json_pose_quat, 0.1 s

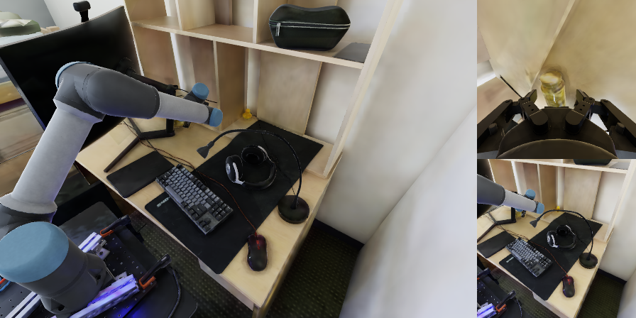R 747 394 65, 6 62 -78, -73 -51 -46, 85. Camera 116 -495 697, 58 47 -66, 63 -78 0
{"arm": {"position": [0.747, 0.394, 0.065], "rotation": [0.313, -0.862, 0.384, 0.105], "gripper": 0.085}}

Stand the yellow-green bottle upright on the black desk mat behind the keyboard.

{"arm": {"position": [0.752, 0.421, 0.045], "rotation": [0.313, -0.862, 0.385, 0.105]}}
